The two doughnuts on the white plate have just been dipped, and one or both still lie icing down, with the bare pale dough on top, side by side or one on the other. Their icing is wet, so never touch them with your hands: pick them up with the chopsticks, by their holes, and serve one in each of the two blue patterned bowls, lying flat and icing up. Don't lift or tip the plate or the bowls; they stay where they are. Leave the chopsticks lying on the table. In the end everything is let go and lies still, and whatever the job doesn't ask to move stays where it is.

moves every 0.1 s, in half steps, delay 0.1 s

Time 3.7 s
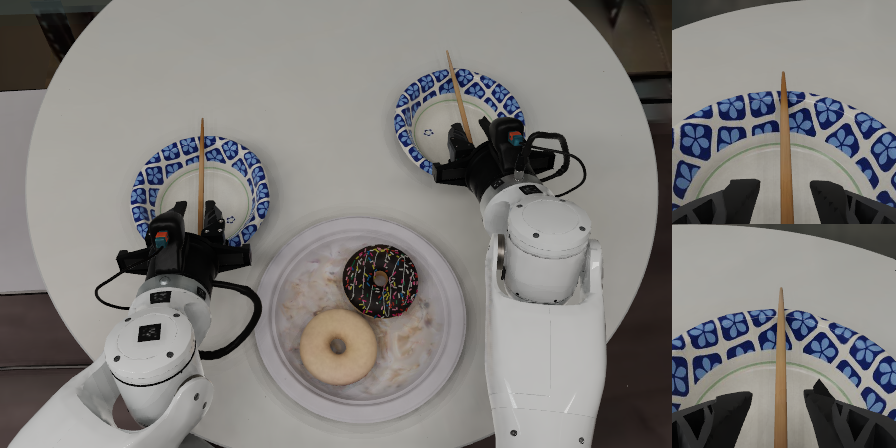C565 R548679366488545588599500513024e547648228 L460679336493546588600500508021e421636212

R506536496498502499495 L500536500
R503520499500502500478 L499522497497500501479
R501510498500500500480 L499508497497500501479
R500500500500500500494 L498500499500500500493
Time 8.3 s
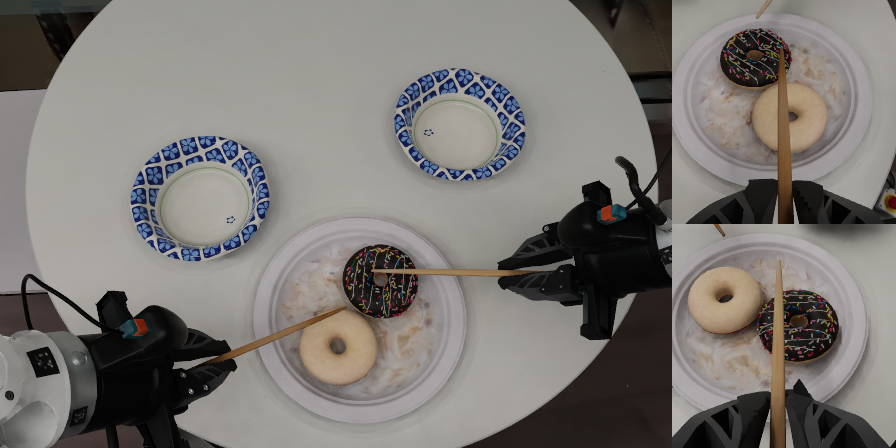C565 R546653303439578511517500599005e622612226 L480650281553580530550500413005e391593204

R513508499500484474496e524432548 L511492500484502528496
R513508499499482471496e520428553 L509492504485502533496
R512510496499482471496 L499500504479500541496e528312645
R510518497498484473496 L491504505475498551496e558298657
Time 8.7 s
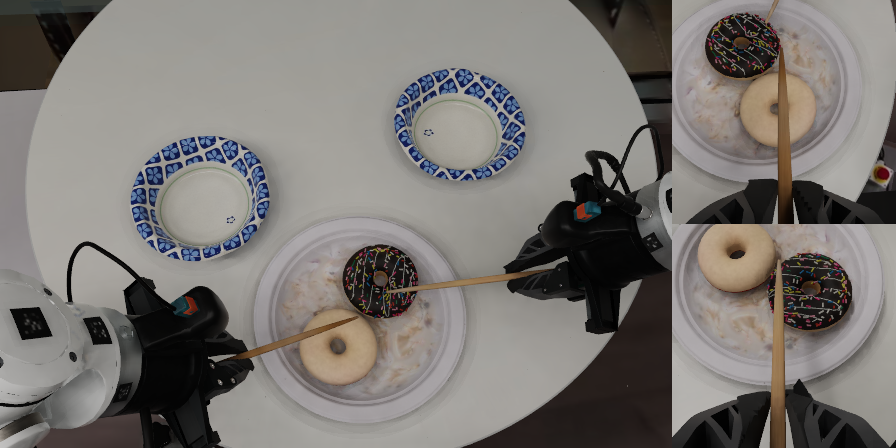C565 R549655302456590503503498600005e624601236 L486648280544588520547497412005e394582223

R506522496500484474496 L478508511475496561496e588290656
R500512500499490487496e495488528 L462508515484494552496e580326607
R496506500499494493496e499482519 L460510520491494544496e577374572
R506510502501496492496 L485510516493498527496
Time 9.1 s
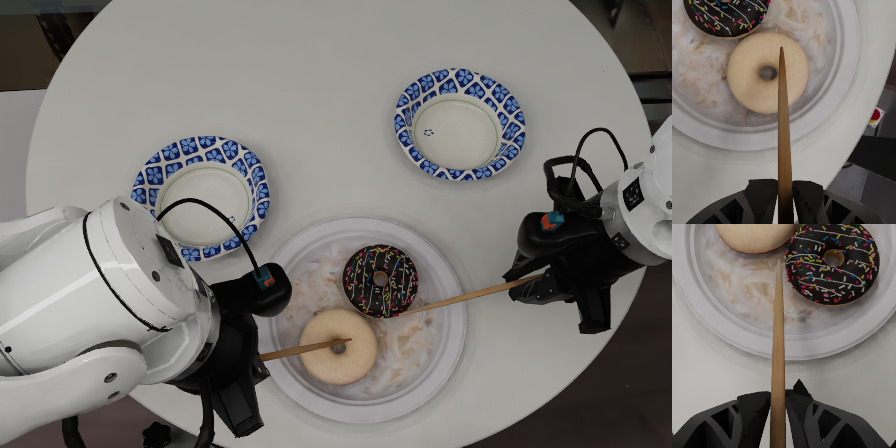C565 R549658301467594499495499600005e623600242 L485649281517598509549499413005e405559243

R501512498500496494496 L507512505491500518496
R498508499500496494496 L506508507492500514496e555456535
R497504501 L506508507496500511496e556450527
Re504480506 L501508507496500511496
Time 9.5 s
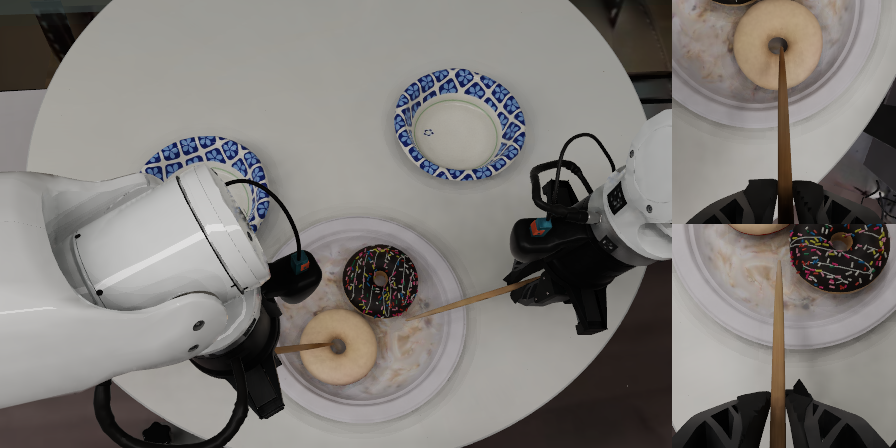C565 R550660301471596498492500600005e623599244 L486651282507600503549499413005e417549252

Re507476505 L503510503496500511496
R504498501 L504506501497500507496e542468513
L502504501e529470503
L496500505
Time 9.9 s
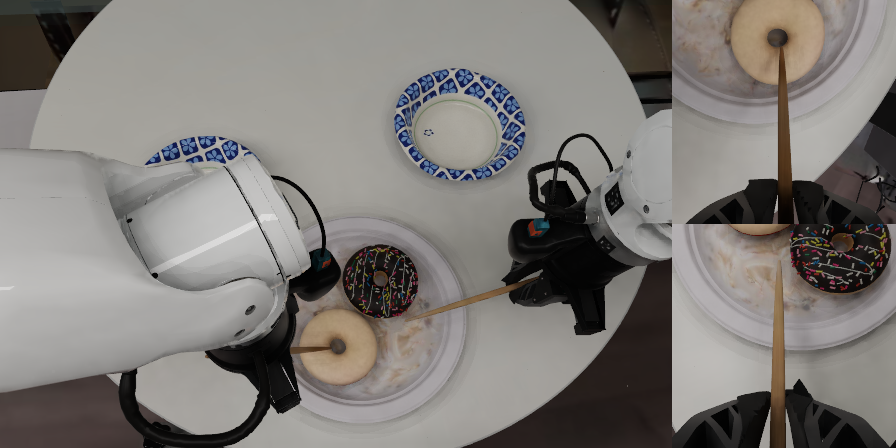C565 R550660301471596498492499600005e623597245 L487652282501600500548500413005e424544255

hold
hold
hold
hold
